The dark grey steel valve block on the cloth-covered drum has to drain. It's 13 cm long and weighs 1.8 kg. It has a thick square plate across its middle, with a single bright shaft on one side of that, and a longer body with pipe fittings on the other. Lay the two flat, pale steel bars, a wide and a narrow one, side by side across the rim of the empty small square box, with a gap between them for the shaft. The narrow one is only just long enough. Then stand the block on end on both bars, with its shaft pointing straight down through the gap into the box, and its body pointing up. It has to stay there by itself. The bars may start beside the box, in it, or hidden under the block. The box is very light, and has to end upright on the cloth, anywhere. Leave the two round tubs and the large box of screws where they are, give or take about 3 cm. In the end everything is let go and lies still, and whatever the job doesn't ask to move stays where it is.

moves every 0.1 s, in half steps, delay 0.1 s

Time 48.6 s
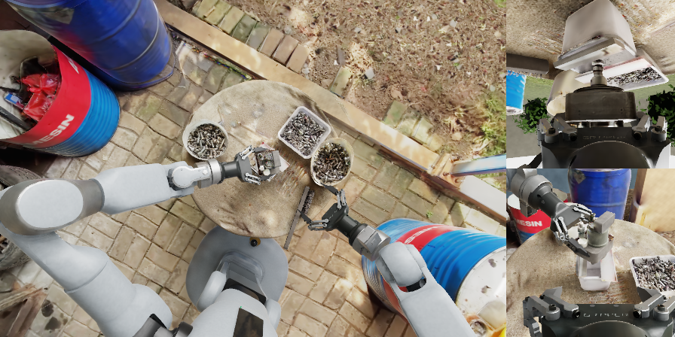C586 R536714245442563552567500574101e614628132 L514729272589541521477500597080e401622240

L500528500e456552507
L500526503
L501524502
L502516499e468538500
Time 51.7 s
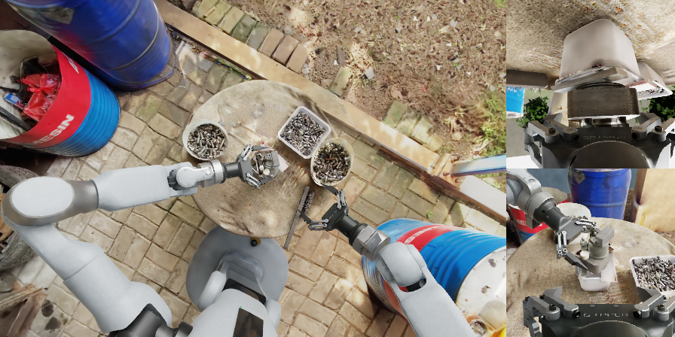C586 R536714245442563552567500574101e614628132 L515737272589540521478499598101e384642238

L467470492
L456452487
L454448484
L452446485
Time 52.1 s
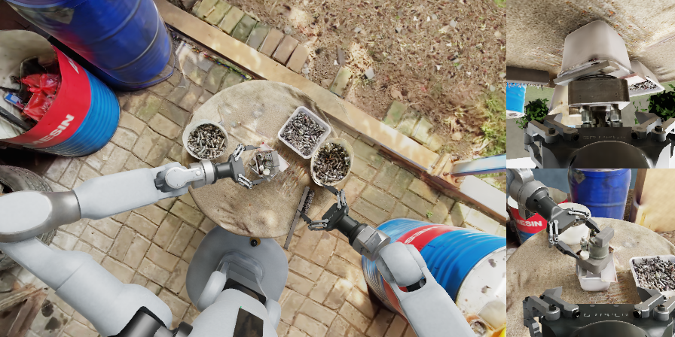C586 R536714245442563552567500574101e614628132 L505730271589541521478499597101e374640228

L452444485e456472431
L458448486e493426456
L459456487
L477478489
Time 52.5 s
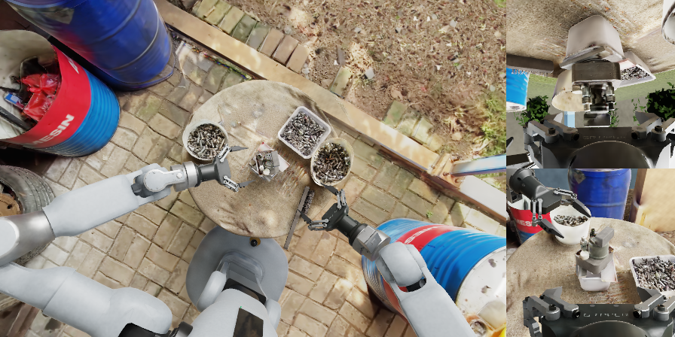C586 R536714245442563552567500574101e614628132 L496720269589540521478499597101e367635218

L494494495
L501500494
L502498496
L502498496
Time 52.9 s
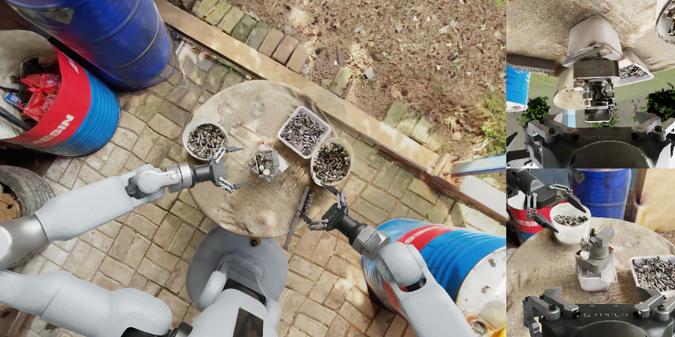C586 R536714245442563552567500574101e614628132 L495719268589541521478499597101e368630216

hold
hold
hold
hold
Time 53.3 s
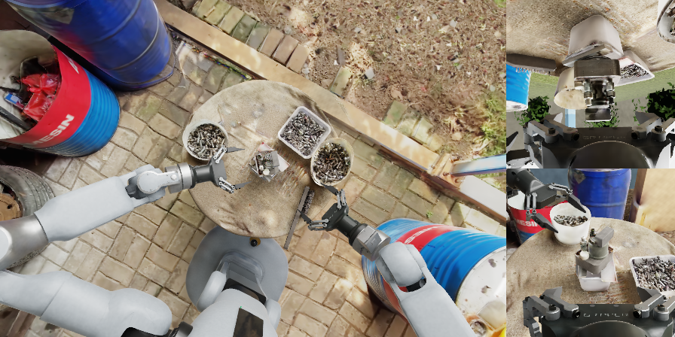C586 R536714245442563552567500574101e614628132 L495719268589541521478499597101e368630216

hold
hold
hold
hold
